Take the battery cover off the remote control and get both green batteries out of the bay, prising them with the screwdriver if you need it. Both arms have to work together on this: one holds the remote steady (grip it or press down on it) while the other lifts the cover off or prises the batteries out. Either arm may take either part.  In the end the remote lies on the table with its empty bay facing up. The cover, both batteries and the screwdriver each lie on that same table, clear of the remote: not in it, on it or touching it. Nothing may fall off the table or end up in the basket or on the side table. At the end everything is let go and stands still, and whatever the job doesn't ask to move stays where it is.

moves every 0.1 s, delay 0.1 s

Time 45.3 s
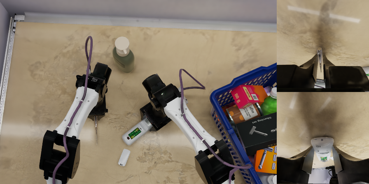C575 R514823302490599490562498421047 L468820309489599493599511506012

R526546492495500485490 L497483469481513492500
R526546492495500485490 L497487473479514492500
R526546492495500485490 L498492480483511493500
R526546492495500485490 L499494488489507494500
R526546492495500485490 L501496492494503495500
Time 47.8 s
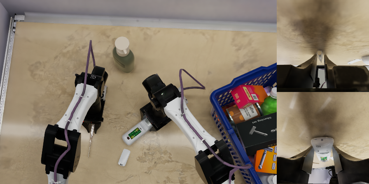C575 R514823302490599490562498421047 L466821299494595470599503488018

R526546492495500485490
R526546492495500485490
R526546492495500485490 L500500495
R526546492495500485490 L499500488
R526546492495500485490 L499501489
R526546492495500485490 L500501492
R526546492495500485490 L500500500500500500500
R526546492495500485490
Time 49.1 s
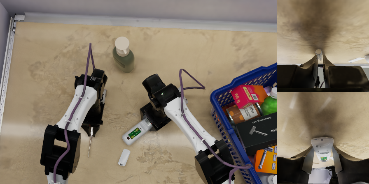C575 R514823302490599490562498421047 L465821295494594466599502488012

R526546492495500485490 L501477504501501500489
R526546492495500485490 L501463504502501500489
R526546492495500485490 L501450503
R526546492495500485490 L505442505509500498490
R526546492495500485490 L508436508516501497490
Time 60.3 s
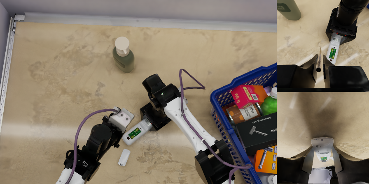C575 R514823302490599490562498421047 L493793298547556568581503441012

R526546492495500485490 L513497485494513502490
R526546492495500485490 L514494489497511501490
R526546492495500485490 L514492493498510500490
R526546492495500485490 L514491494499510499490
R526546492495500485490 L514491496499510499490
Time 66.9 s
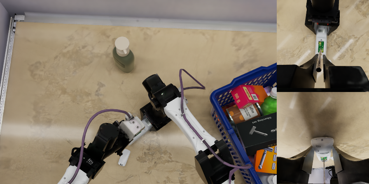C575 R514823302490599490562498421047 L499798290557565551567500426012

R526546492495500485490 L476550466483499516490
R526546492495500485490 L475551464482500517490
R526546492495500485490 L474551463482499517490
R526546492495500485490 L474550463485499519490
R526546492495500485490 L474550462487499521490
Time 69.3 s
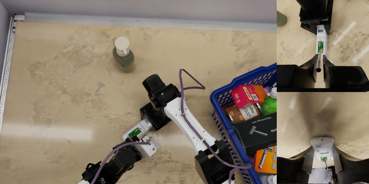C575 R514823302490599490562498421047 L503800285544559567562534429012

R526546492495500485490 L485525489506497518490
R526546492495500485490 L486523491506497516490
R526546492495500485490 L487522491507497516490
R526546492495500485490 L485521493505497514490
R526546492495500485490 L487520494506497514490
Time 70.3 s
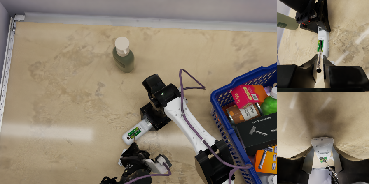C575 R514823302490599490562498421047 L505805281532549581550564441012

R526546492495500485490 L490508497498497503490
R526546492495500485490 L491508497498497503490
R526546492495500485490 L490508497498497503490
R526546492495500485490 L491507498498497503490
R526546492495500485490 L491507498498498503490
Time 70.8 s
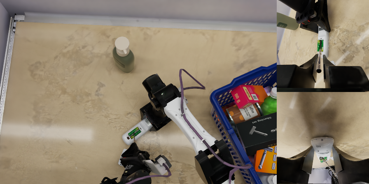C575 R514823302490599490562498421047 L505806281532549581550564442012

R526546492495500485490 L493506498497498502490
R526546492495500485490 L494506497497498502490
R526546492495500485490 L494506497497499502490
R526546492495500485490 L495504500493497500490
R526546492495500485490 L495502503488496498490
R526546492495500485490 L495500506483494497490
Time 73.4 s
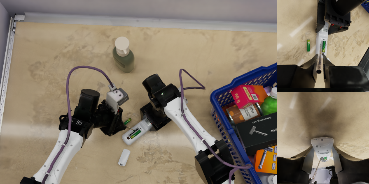C575 R514823302490599490562498421047 L493801300572566521561454436012

R526546492495499485490 L498512493481503490490
R526546492495500485490 L499510493484503493490
R526546492495500485490 L499509495487503494490
R526546492495500485490 L500510496486503492490
R526546492495500485490 L500510497485503491490
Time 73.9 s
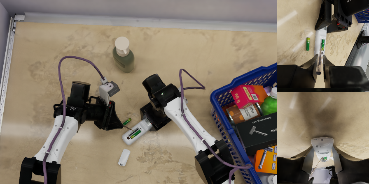C575 R514823302490599490562498421047 L490804301581558509554433449012

R526546492495500485490 L502508496489503493490
R526546492495500485490 L503508495490504493490
R526546492495500485490 L505508495491504494490
R526546492495500485490 L505508496490505493490
R526546492495500485490 L506508496489505491490
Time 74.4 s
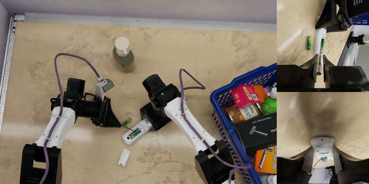C575 R514823302490599490562498421047 L489807302587550501547420462012

R526546492495500485490 L505508497489505490490
R526546492495500485490 L504505499494504493490
R525546492495500485490 L505501501500504496490
R525546492495500485490 L506498500504504498490
R525546492495500485490 L506498500506504499490
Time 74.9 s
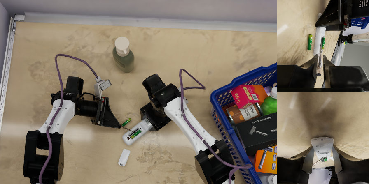C575 R514823302490599490562498422047 L488810302591541494538411476012

R525546492495500485490 L506498501506504499490
R525546492495500485490 L506498501506504499490
R525546492495500485490 L506498501506504499490
R525546492495500485490 L506498501506504500490
R525546492495500485490 L506498501505504500490
R525546492495500485490 L507495500508505503490
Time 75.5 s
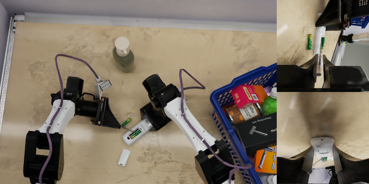C575 R514823302490599490562498422047 L488810302591540494538411475012

R525546492495500485490 L508493498511507506490
R525546492495500485490 L508491497513509509490
R525546492495500485490 L509489496516510511490
R525546492495500485490 L510486494522509515490
R525546492495500485490 L511484491526507517490
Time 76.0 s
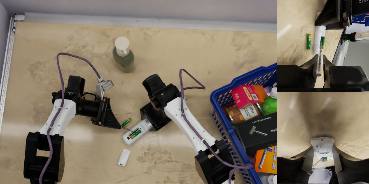C575 R514823302490599490562498422047 L489809301589545492541414469012

R525546492495500485490 L512484489528506519490
R525546492495500485490 L513485490528505519490
R525546492495500485490 L514487493526503518490
R525546492495500485490 L514488493525501517490
R525546492495500485490 L514489492524501517490
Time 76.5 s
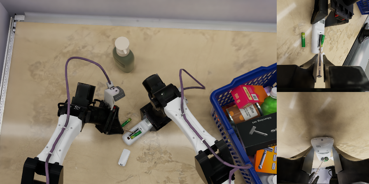C575 R514823302490599490562498422047 L492804296575566503555439444012

R525546492495500485490 L514490492524500517490
R525546492495500485490 L514491492524500516490
R525546492495500485490 L513492490523500515490
R525546492495500485490 L513493490523499515490
R525546492495500485490 L514493491523499514490
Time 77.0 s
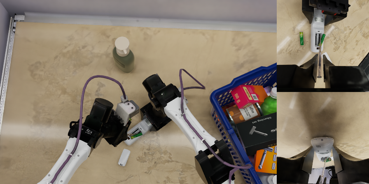C575 R514823302490599490562498422047 L496803290558579521564472429012

R525546492495500485490 L514492493524499513490
R525546492495500485490 L515490494524499512490
R525546492495500485490 L516488494525499511490
R525546492495500485490 L518486494525499510490
R525546492495500485490 L519485492526499509490
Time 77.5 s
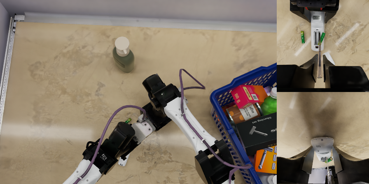C575 R514823302490599490562498422047 L499804284539582543565509424012

R525546492495500485490 L521484491525500508490
R525546492495500485490 L522483490522500505490
R525546492495500485490 L523481490518500501490
R525546492495500485490 L524480491512501496490
R525546492495500485490 L524480492507501491490
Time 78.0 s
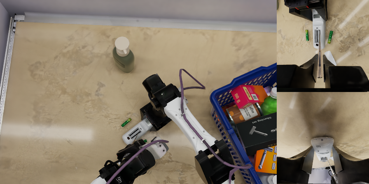C575 R514823302490599490562498422047 L501804279521575563557542430012

R525546492495500485490 L518472497498500484490
R525546492495500485490 L511464500490500479490
R525546492495500485490 L501452504484499475490
R525546492495500485490 L494438511483498472490
R525546492495500485490 L502439515491498474490
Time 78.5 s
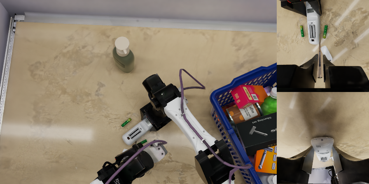C575 R514823302490599490562498422047 L499802276525581553559531426012

R525546492495500485490 L511450510498500479490
R525546492495500485490 L518466505502502484490
R525546492495500485490 L519472505503502487490
R525546492495500485490 L518470510506501487490
R525546492495500485490 L518469513507500487490
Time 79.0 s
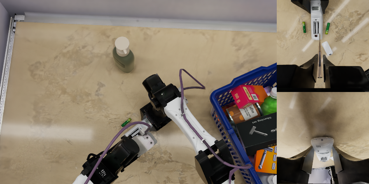C575 R514823302490599490562498422047 L496796276532584545563516424012

R525546492495500485490 L517469514508499488490
R525546492495500485490 L515472514508499490490
R525546492495500485490 L511480511507499493490
R525546492495500485490 L505492507504499496490
R525546492495500485490 L501500503
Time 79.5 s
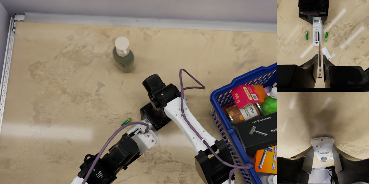C575 R514823302490599490562498422047 L500788279540577550565515425012

R525546492495500485490 L498503500
R525546492495500485490 L498504499
R525546492495500485490 L497505498
R525546492495500485490 L497505498
R525546492495500485490 L497505498
R525546492495500485490 L497505498
R525546492495500485490 L497505499
R525546492495500485490 L497504499
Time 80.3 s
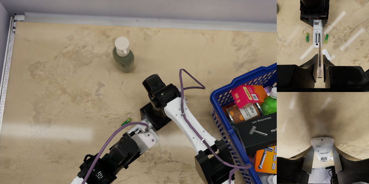C575 R514823302490599490562498422047 L501788280541576551565515426012

R525546492495500485490 L498503499
R525546492495500485490
R525546492495500485490
R525546492495500485490
R525546492495500485490
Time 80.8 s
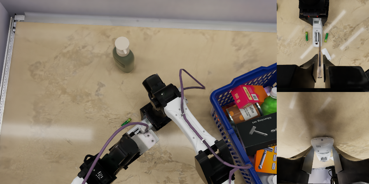C575 R514823302490599490562498422047 L500789279541576550565514426012

R525546492495500485490
R519534494496500489490 L507503494503499494509
R513523496498500492490 L514506488506497487500
R506512498499500496490 L519508484509495481500
R501501500500500500490 L527503484512494477500
R501500500500500500517 L531497490515492474500
R501500500500500499517 L532496494515491472500
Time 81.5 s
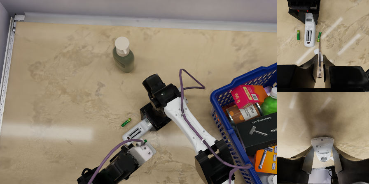C575 R514823302490599490562498422047 L503796271548568555568510427012

R502490499500500499517 L527500498513491475500
R503480498 L523503502511492479500
R504469496 L518509507509493484500
R505459495 L515518509507495488500
R508449492 L510526508504496492500
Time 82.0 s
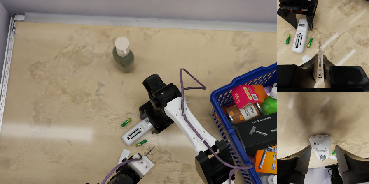C575 R514821301491599488562496422063 L509803267557551565573504432012

R510440490 L508528507503497494500
R509441492504500501500 L509515506504498494500
R506446497506500503500 L509513505504498494500
R503456500506500503500 L507514503504499494500
R503466501505500503500 L506516502503499495500
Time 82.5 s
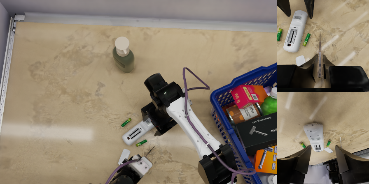C575 R516812298493599485562493422063 L510815268556549567575503434012

R503473502504500502500 L504516501502499497500
R502473503505500502500 L505508502502499497500
R501473503505500502500 L505501502502499497500
R501475503505500502500 L503501501501499498514
R501478503505500502500 L502501501501499499514
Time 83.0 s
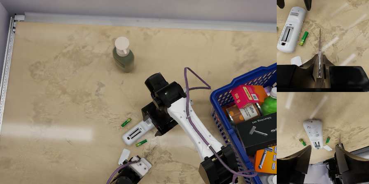C575 R517809298493599486562493422063 L510819268557546568575503434013

R501487502503500502500 L502502501501499499511
R500497501 L501503500
R500505500 L500504500
R500508499 L500502500
R500508499 L500490500
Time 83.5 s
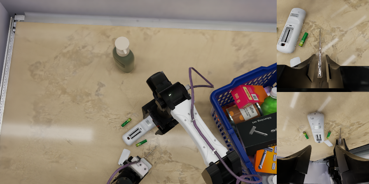C575 R516803298490599491562499421063 L511819268558545568576502435026

R500508500 L500479500
R500508500 L497467496
R500508500 L497459495
R500508499 L497463495
R500507499 L495473494498500503500
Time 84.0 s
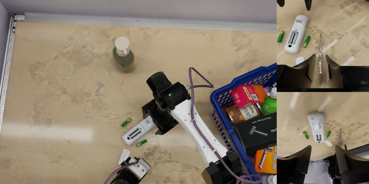C575 R516803298490599491562499421063 L510810267559542569576501435026

R500507500 L492484494497500505500
R500507500 L492488493497500505500
R499507500 L494486495498500504500
R499505500 L497485496
R500502500 L499484498
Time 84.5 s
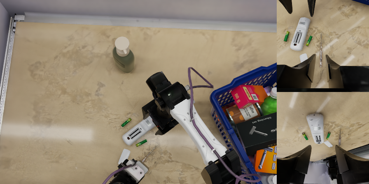C575 R517804298491599490562497421063 L508804265558545568576502435026

L499484498
L499483499
L499482499
L501483500
L501486500
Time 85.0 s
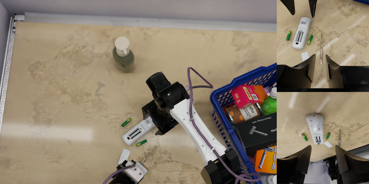C575 R517805298491599489562497422063 L506802264557546568576503435026

L502489501
L502489501
L503488501
L503487501
L503488502
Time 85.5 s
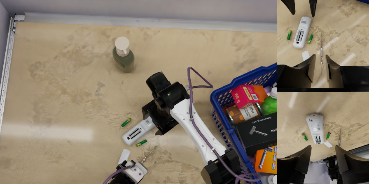C575 R517805298491599489562497422063 L506801264557547568576503435026

L502492501
hold
L499502500
hold
hold
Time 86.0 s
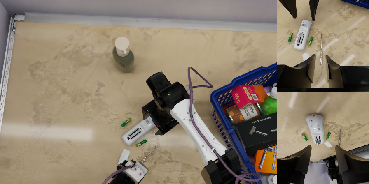C575 R517805298491599489562497422063 L507798264557545568576503435026

hold
hold
hold
hold
hold
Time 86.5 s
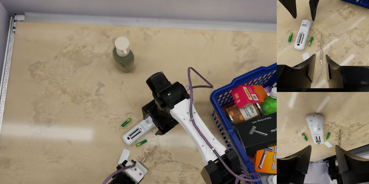C575 R517805298491599489562497422063 L507798264557545568576503435026

hold
hold
hold
hold
hold
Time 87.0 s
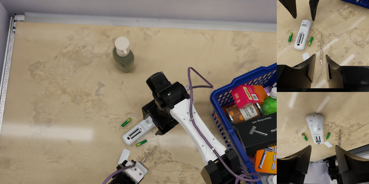C575 R517805298491599489562497422063 L507798264557545568576503435026

hold
hold
hold
hold
hold
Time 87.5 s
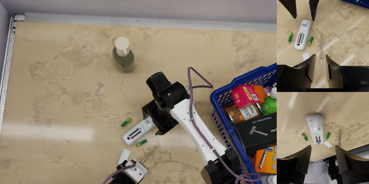C575 R517805298491599489562497422063 L507798264557545568576503435026

done
